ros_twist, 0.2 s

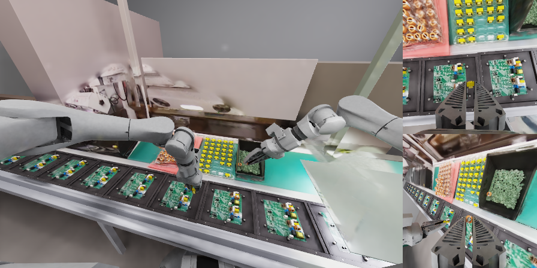R 390 -200 199, 28 53 -80, 16 -85 -51, 18. L 321 60 89, 24 -9 -97, -34 -94 0, 22. Base. Camera -118 27 649, 87 0 -50, 0 -100 0

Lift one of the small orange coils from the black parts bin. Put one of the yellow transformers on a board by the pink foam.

right_twist: {linear: {x: -0.090, y: 0.063, z: 0.126}, angular: {x: 0.83, y: 0.34, z: 0.07}}
right_gripper: {position: 0.010}
left_twist: {linear: {x: -0.148, y: 0.173, z: 0.026}, angular: {x: 0.09, y: 0.21, z: 0.13}}
left_gripper: {position: 0.011}
cmd_vel: {linear: {x: 0.000, y: 0.000}, angular: {z: 0.00}}
